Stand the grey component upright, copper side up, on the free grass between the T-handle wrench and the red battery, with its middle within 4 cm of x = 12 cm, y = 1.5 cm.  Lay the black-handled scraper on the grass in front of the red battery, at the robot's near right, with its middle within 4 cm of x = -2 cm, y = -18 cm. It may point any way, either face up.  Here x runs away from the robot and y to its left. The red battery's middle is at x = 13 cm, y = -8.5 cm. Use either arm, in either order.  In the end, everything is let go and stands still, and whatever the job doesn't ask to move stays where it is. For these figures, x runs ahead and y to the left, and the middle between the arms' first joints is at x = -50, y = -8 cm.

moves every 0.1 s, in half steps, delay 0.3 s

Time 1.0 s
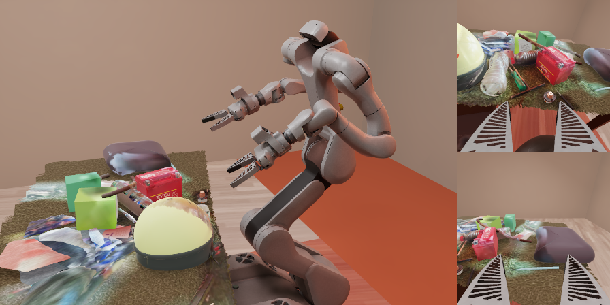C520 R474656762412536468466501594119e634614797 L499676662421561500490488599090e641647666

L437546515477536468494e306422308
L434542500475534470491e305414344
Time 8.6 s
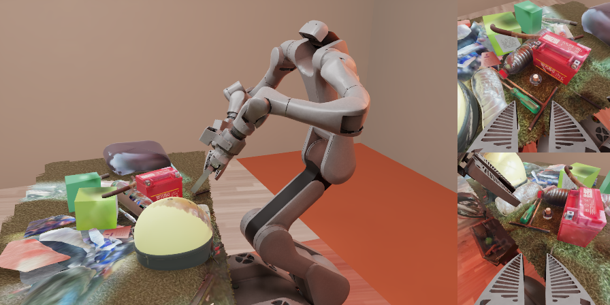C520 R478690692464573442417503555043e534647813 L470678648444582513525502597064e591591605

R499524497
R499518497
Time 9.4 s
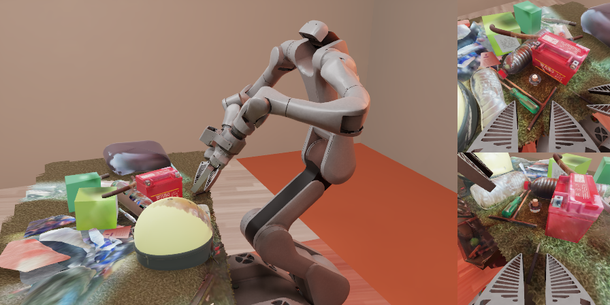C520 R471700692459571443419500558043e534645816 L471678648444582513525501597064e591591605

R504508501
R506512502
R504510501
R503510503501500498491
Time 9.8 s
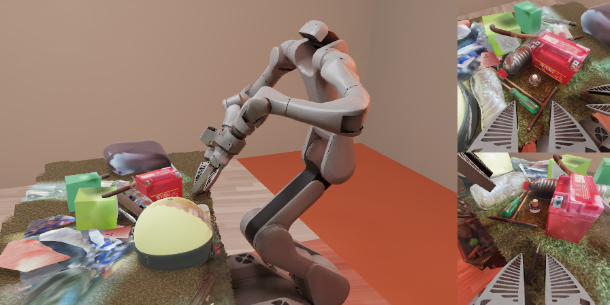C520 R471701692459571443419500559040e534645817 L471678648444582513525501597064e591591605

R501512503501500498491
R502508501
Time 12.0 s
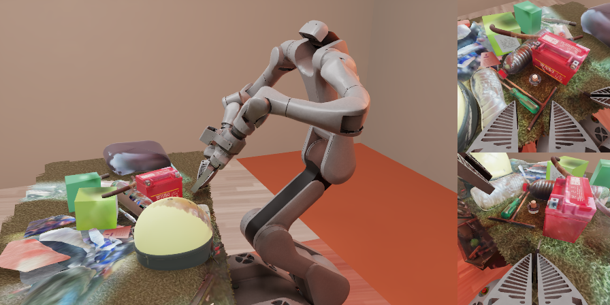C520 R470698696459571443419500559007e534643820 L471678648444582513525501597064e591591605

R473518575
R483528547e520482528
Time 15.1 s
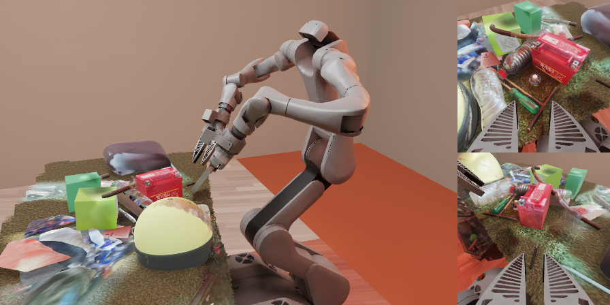C520 R468685723459571443419500559035e541621845 L471678648444582513525501597064e591591605

hold
hold
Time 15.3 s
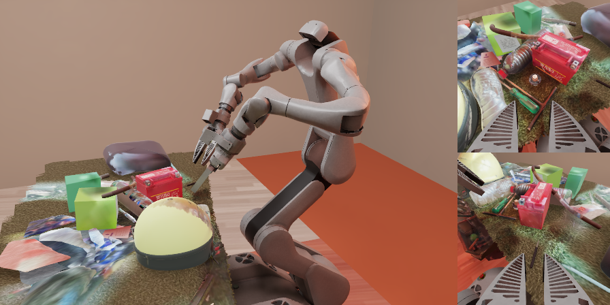C520 R468685723459571443419501559035e541621845 L471678648444582513525501597064e591591605

hold
hold
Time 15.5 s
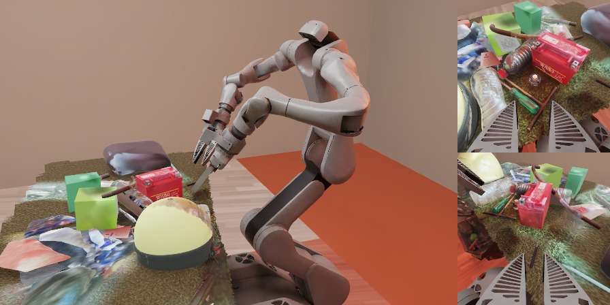C520 R468685724459571443419501558035e541621845 L471678648444582513525501597064e591591605

hold
hold
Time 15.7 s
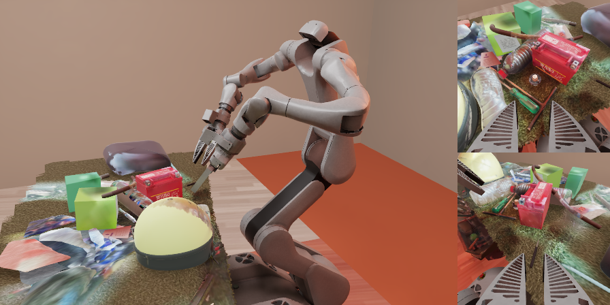C520 R468685724459571443419500558035e541621845 L471678648444582513525501597064e591591605

hold
hold
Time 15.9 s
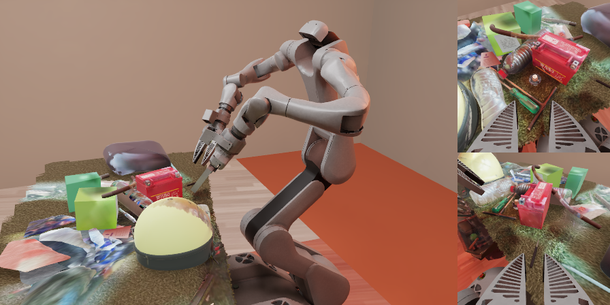C520 R468685724459571443419500558035e541621845 L471678648444582513525501597064e591591605

hold
hold
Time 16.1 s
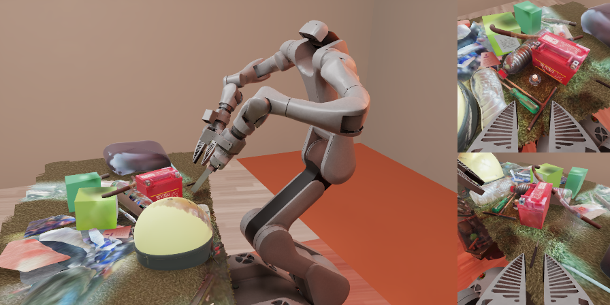C520 R468685724459571443419500558035e541621845 L471678648444582513525501597064e591591605

hold
hold
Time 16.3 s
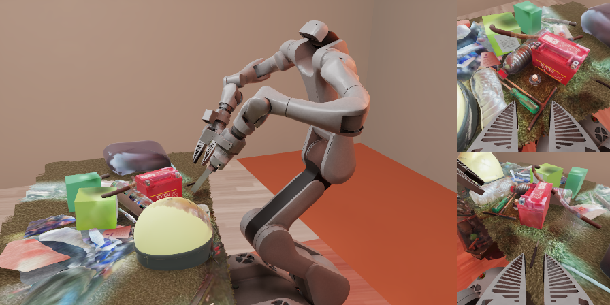C520 R468685724459571443419500558035e541621845 L471678648444582513525501597064e591591605

done
